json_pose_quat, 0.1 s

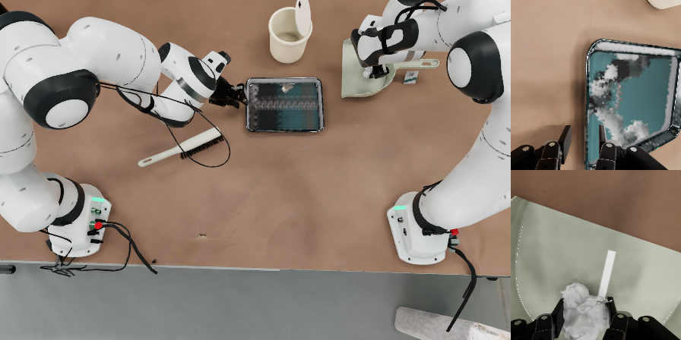R 506 -409 25, 0 0 -100, 96 28 0, 49. L 356 35 44, 0 -56 -83, 3 -83 56, 34. Camera -190 -8 1175, 27 -1 -96, 2 -100 1
{"right": {"position": [0.506, -0.409, 0.025], "rotation": [0.002, 0.600, 0.800, -0.001], "gripper": 0.049}, "left": {"position": [0.356, 0.035, 0.044], "rotation": [0.295, 0.955, 0.017, -0.003], "gripper": 0.034}}

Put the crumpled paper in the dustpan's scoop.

{"right": {"position": [0.508, -0.409, 0.026], "rotation": [0.002, 0.600, 0.800, 0.000], "gripper": 0.009}, "left": {"position": [0.361, 0.022, 0.027], "rotation": [0.294, 0.956, 0.014, 0.000]}}
